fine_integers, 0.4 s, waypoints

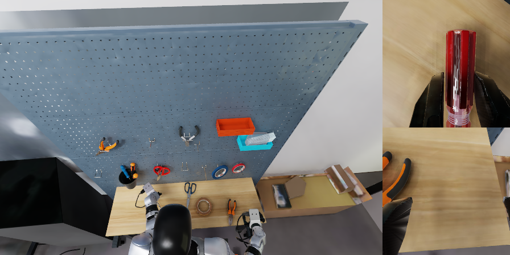R 190 -400 101, 77 -13 -62, 0 -98 22, 82. L 322 198 36, 34 23 -91, 60 -80 2, 23. Camera -47 -51 1145, 66 -1 -75, -2 -100 -1
18956,-40043,10137,26627,1408,12550,8180,32173,19814,3635,-28135,-9409,-6146,2279

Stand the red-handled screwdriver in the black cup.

18958,-40041,10138,26627,1407,12552,8180,31345,19631,7843,-29419,-2382,-8058,0
